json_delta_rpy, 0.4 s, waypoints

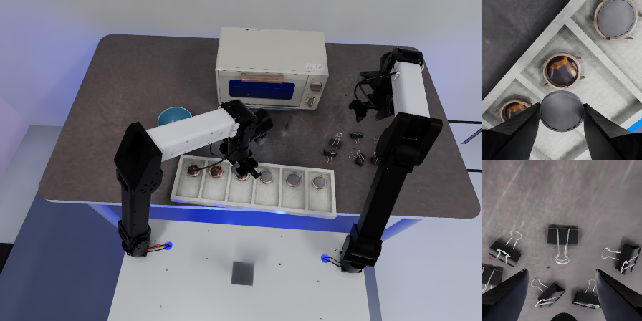R 432 -377 104, 1 0 -100, 17 -99 0, 58. L 234 34 86, 0 1 -100, -76 -65 0, 38. Camera -175 11 857, 49 2 -87, 6 -100 2

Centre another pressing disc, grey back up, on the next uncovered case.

{"right": {"position": {"x": 0.1, "y": 0.1, "z": 0.3}, "rotation": {"roll": -0.1, "pitch": 0.2, "yaw": 0.1}, "grip": 0.67}, "left": {"position": {"x": 9.9, "y": -10.4, "z": -17.7}, "rotation": {"roll": 0.0, "pitch": -0.3, "yaw": -0.6}, "grip": 0.29}}
